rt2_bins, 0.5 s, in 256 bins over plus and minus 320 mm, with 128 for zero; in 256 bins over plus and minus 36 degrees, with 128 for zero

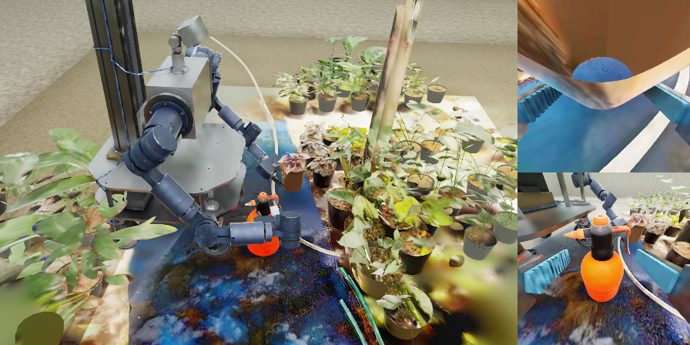R 356 -176 272, -30 89 -34, 95 32 0, 81. L 407 328 63, 76 -41 -51, -43 -90 9, 90. Camera 461 -1558 1410, -9 82 -56, 99 11 0

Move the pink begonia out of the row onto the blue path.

0 128 128 128 128 128 128 33 71 151 128 148 135 80 88
